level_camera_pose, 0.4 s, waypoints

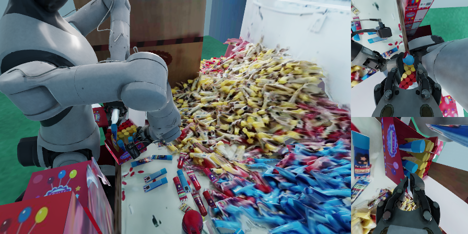R -186 621 659, -63 64 43, -53 -76 36, 4. L -266 507 623, -7 79 -61, -98 -17 -9, 23. Camera 735, 0 60 80, 100 0 0
R453655415437564543447424536004 L433627406493579439402483491023

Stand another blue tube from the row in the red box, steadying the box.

R453656415436564543447423536003 L433627407492579439402484492012
